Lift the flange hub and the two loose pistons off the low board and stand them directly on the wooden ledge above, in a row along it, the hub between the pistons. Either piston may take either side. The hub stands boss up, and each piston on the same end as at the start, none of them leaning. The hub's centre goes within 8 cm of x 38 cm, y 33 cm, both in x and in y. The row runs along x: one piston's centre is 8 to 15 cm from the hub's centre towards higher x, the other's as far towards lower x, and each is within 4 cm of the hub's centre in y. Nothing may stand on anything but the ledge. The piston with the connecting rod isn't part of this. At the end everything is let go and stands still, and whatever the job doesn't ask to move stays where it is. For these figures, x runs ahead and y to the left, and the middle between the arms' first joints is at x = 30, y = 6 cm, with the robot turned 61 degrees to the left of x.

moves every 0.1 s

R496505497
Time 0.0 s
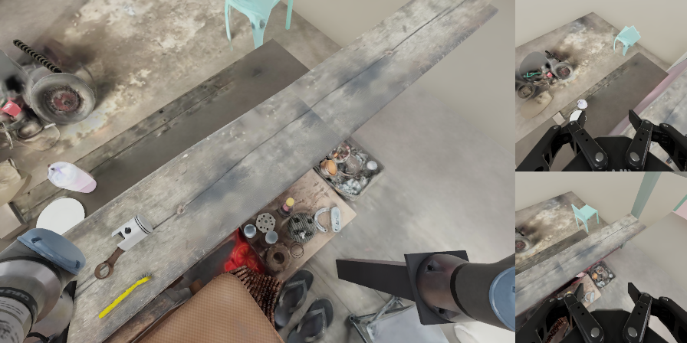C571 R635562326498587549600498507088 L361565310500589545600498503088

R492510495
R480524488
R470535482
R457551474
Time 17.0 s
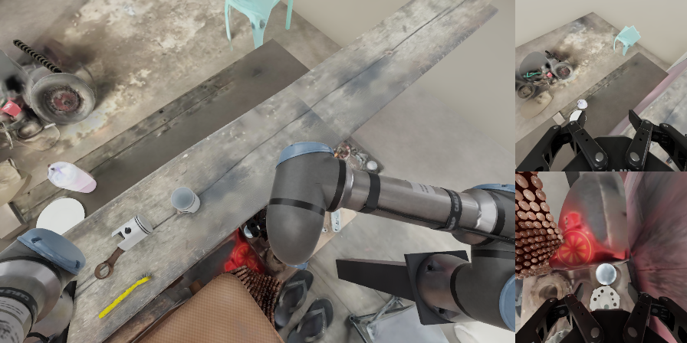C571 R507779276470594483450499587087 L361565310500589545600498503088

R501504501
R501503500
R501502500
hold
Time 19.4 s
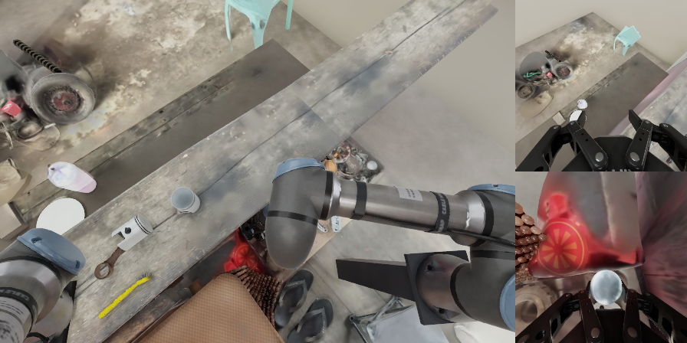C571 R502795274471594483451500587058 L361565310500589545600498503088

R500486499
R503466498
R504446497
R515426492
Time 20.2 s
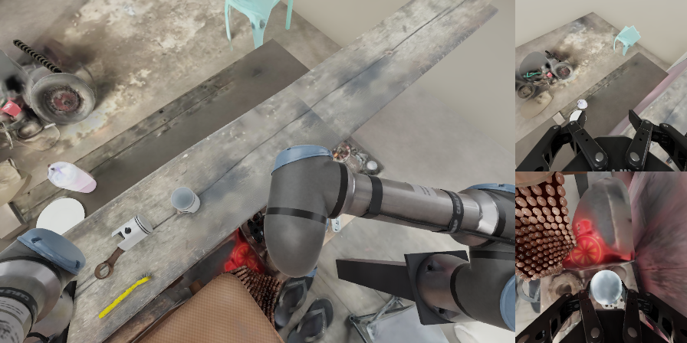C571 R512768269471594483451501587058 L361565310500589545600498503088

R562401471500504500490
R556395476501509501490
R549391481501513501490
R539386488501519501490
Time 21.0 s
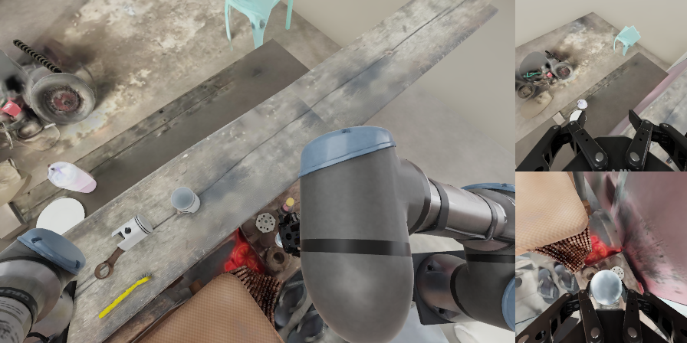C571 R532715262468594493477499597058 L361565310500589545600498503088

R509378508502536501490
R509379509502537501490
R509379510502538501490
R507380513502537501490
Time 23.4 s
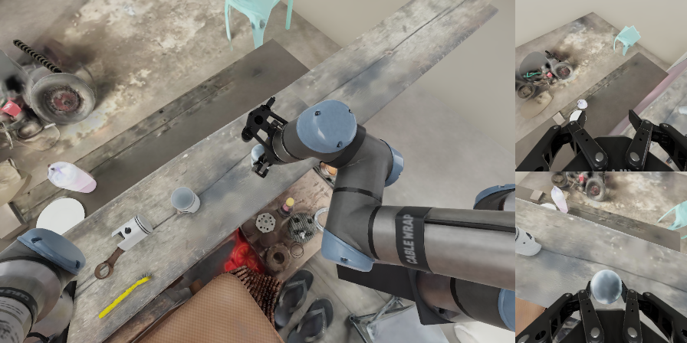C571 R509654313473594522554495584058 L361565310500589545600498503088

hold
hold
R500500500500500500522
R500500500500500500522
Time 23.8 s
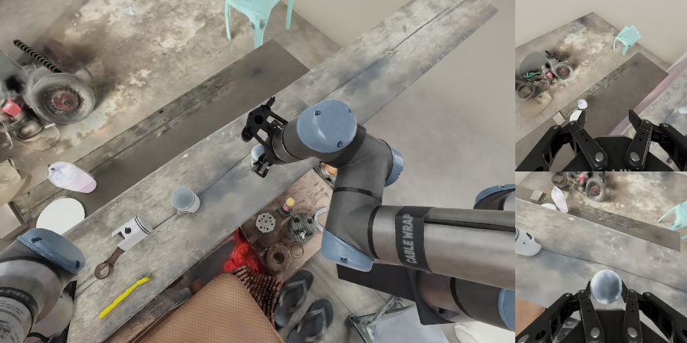C571 R509654313473594522554495584058 L361565310500589545600498503088

R500500500500500500522
R500500500500500500522
R500500500500500500517
hold
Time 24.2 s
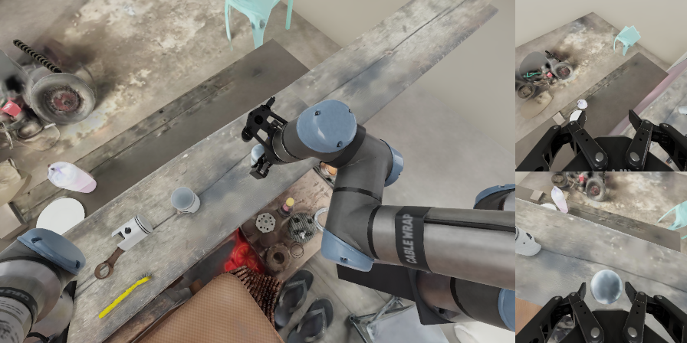C571 R509654313473594522554495584079 L361565310500589545600498503088

hold
R502493498500500500483
R504485496500500500483
R511470488501500500483
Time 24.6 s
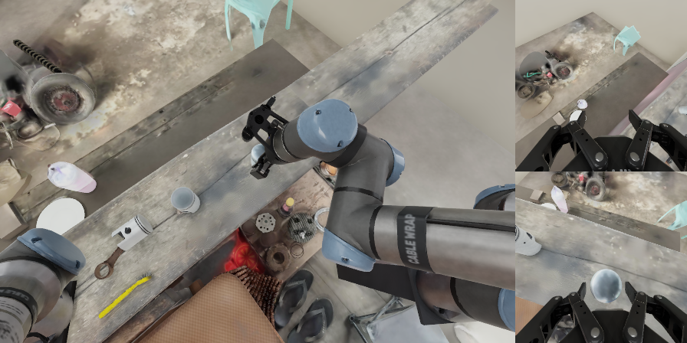C571 R509653313474594522554495584079 L361565310500589545600498503088

R517456481
R527456464
R535461449
R544473430500502500500
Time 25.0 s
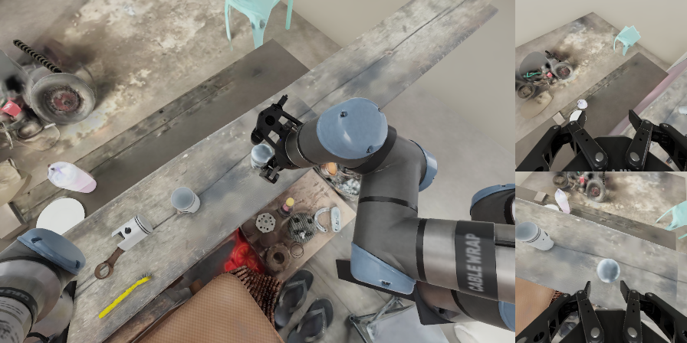C571 R515643305474594523554495584062 L361565310500589545600498503088

R551485416500504500500
R551504413499506500500
R550521414499508501500
R542548425499511501500
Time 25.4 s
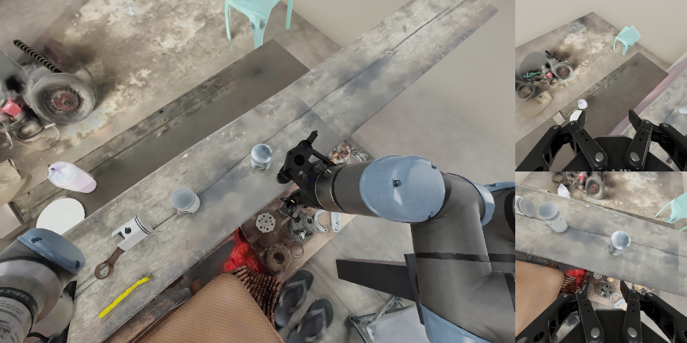C571 R527642284475594523557495582062 L361565310500589545600498503088

R535569435500514501500
R525589451500517502500
R517602463500519502500
R510611476499521502500
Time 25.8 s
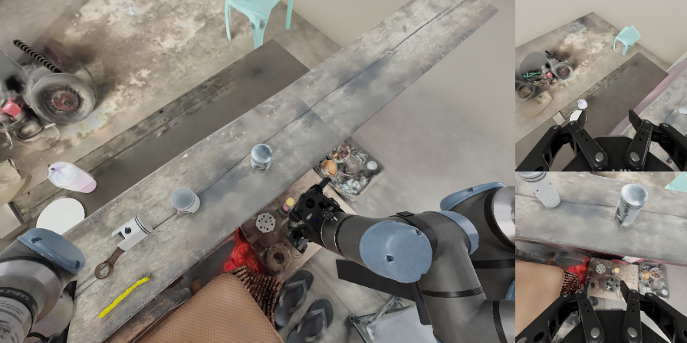C571 R533662271477594526568496573062 L361565310500589545600498503088

R505616485499522502500
R502618490499523501500
R501620494499523501500
R499621496499523501500
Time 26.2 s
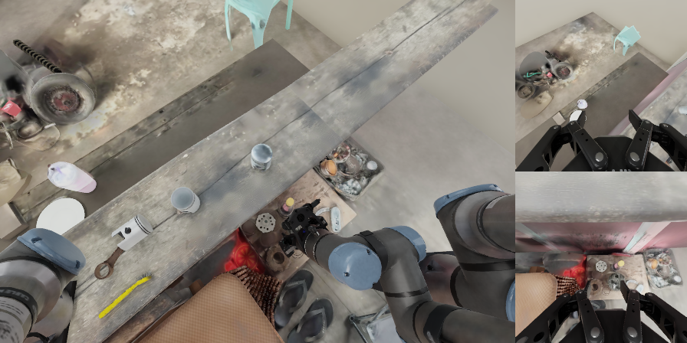C571 R533690268482594529581497559062 L361565310500589545600498503088

R497622498499522502500
R496623501499520502500
R495623504499519502500
R493623509499516501500
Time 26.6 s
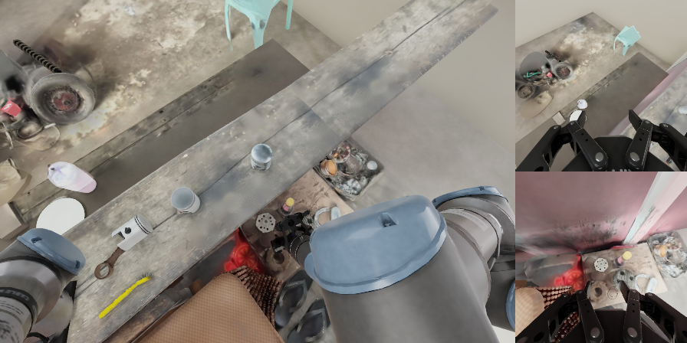C571 R532720268486594531590499544062 L361565310500589545600498503088

R491623513500514501500
R489622519500510501500
R487621523500507501500
R485616526500505501500
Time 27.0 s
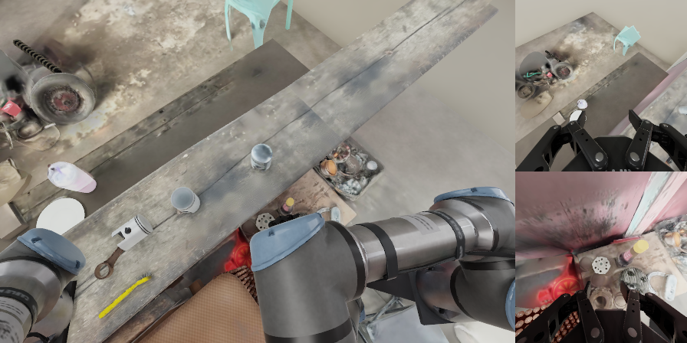C571 R529749271488594532593499536062 L361565310500589545600498503088

R485612527
R486598525
R487586523
R491567518
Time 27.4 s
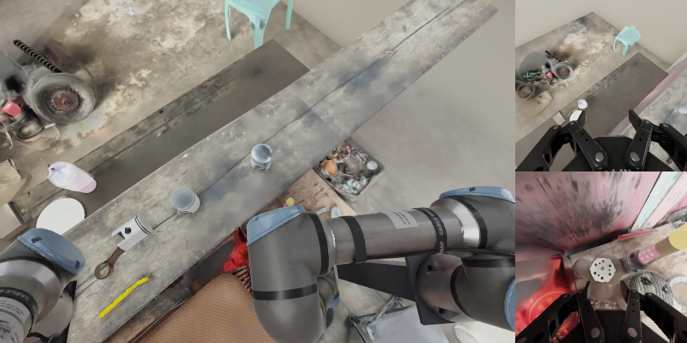C571 R525774278488594533594500534062 L361565310500589545600498503088

R493551514
R496533509
R497520505
R499510502
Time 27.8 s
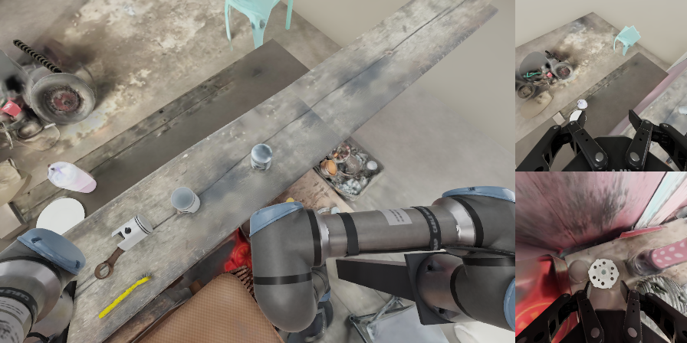C571 R524783280488594533594500534062 L361565310500589545600498503088

R499505501
R500502500
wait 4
R499506502
R498512504
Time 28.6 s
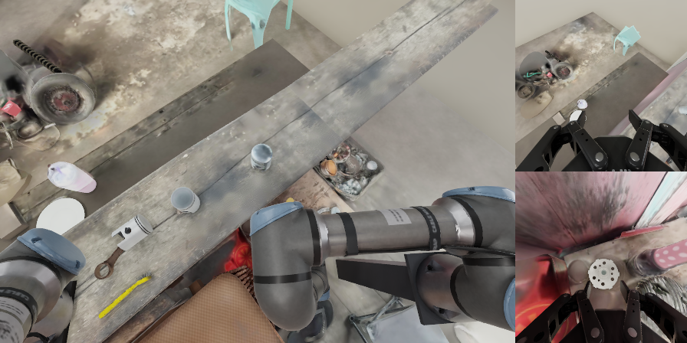C571 R523784280488594533594500534062 L361565310500589545600498503088

R496525508
R494536512499499499500
R494541514
R493543514
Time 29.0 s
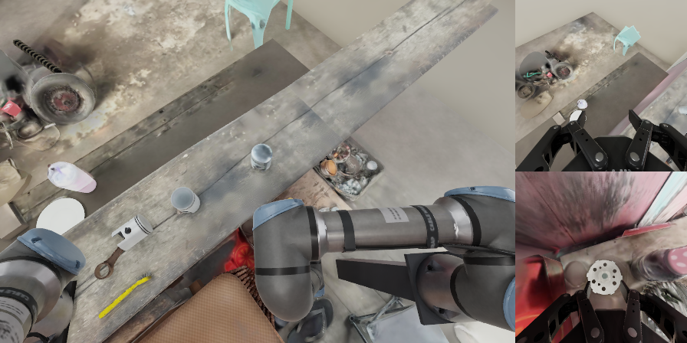C571 R522792283489594532594500534062 L361565310500589545600498503088

R495536512
R496530510
R497519507500500500460
R498510504500500500460
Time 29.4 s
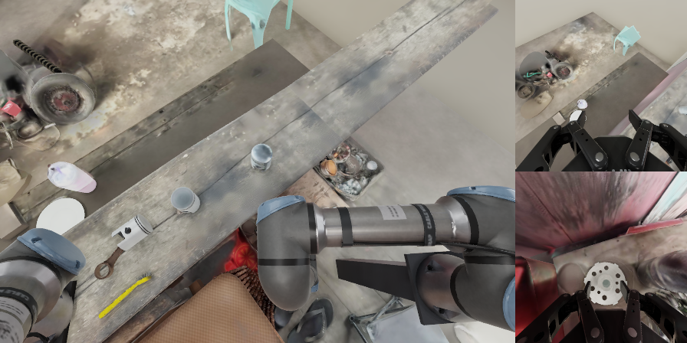C571 R521799285489594532594500534062 L361565310500589545600498503088

R499504502500500500460
hold
R500500501500500500460
R500500500500500500467
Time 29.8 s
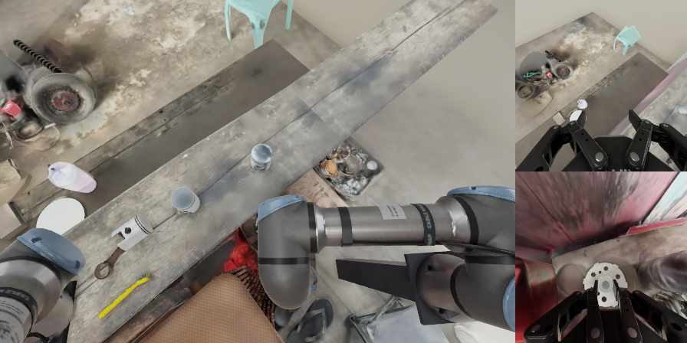C571 R521800285489594532594500534033 L361565310500589545600498503088

R500500500500500500467
R500493500500500500467
R500485500
R502465498
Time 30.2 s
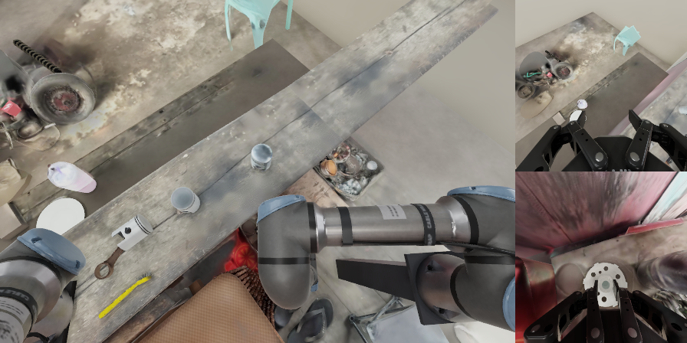C571 R522799285489594532594499534033 L361565310500589545600498503088

R501446496
R506426486
R512410476
R519402464
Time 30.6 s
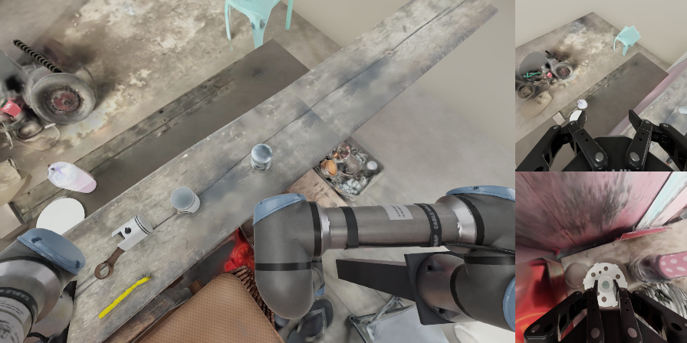C571 R523784283489594532594499534033 L361565310500589545600498503088

R526399455
R527395451
R526393451
R520389456
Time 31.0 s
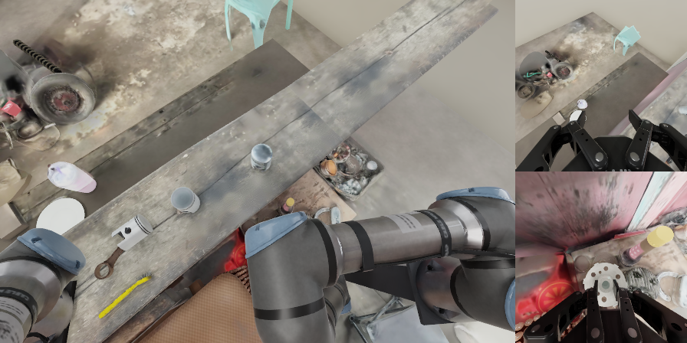C571 R530759271489594532594499534033 L361565310500589545600498503088

R514386461501500501490
R506383469
R500381476502499501490
R495380482
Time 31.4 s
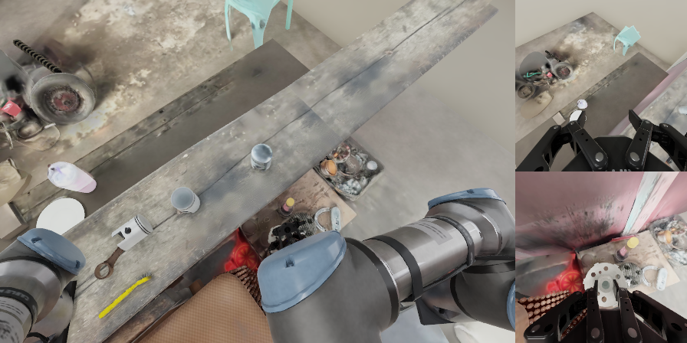C571 R531731263489594532594499535033 L361565310500589545600498503088

R491379486502498502490
R489379489502498502490
R488379490501498502490
R487379491
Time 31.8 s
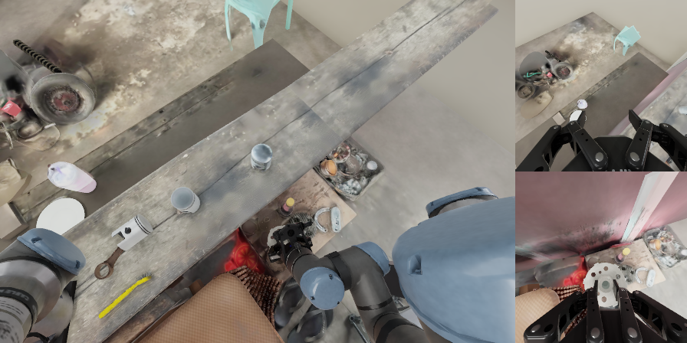C571 R528702260487593533593500536033 L361565310500589545600498503088

R487379492501499502490
R483380496502499502490
R480381501502499502490
R469388513502498502490
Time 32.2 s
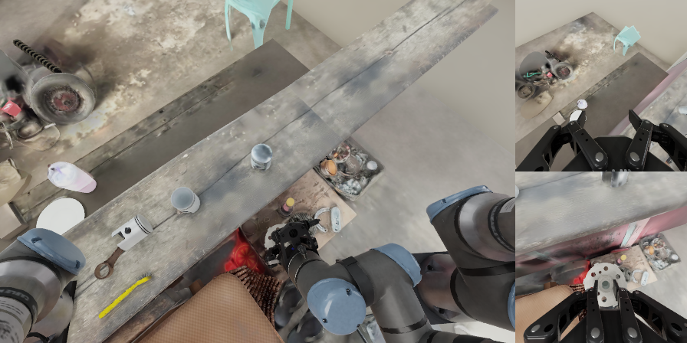C571 R524674259486593534593500537033 L361565310500589545600498503088

R461396525
R449415544
R439432559
R431454573
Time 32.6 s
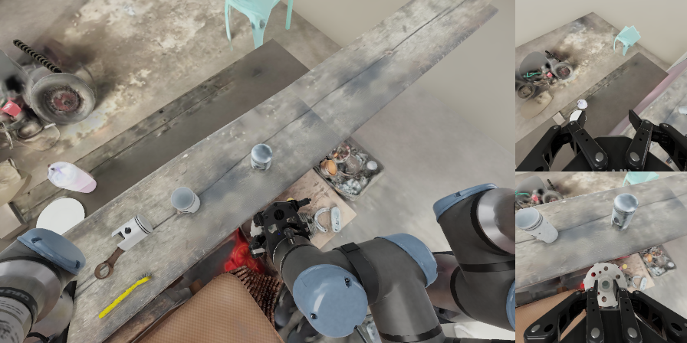C571 R514655265485592535593501538033 L361565310500589545600498503088

R426471582
R428488583
R431499581
R443514568
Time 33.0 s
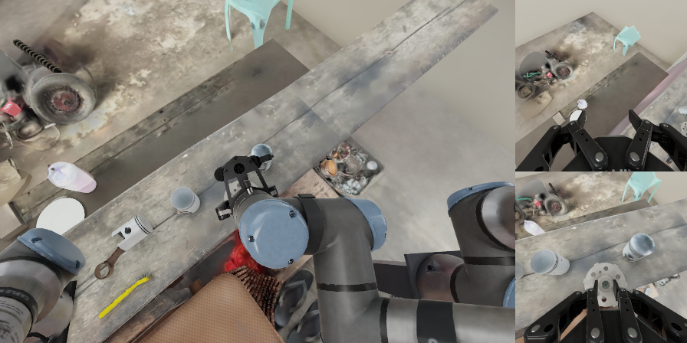C571 R495648286485592535592501538033 L361565310500589545600498503088

R455525555
R470530537
R481530524
R489524513
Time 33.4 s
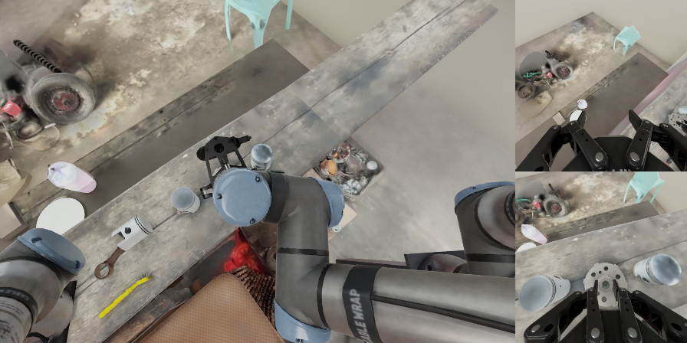C571 R486655296485592535592501538033 L361565310500589545600498503088

R494519507
R496512503
R498506502
R498503501
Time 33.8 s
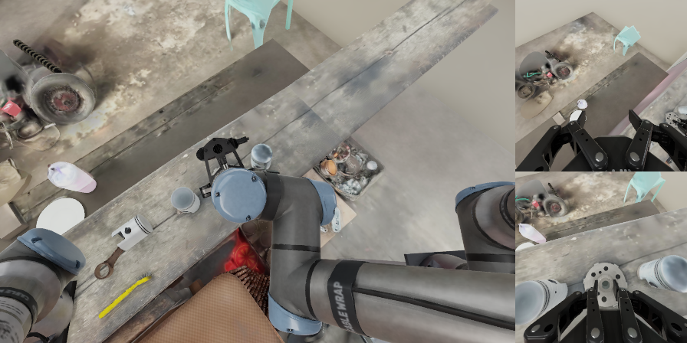C571 R485659298485592535592501538033 L361565310500589545600498503088

hold
hold
hold
hold
R500500500500500501522
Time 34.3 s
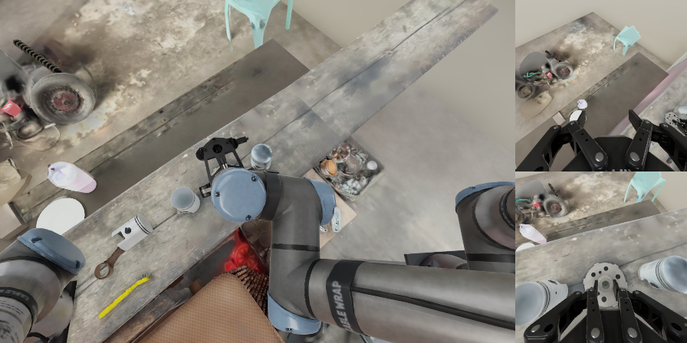C571 R485659298484592535592501538033 L361565310500589545600498503088

R500500500500500501522
R500499500500500500522
R501499500500500500522
R502492497500500500516
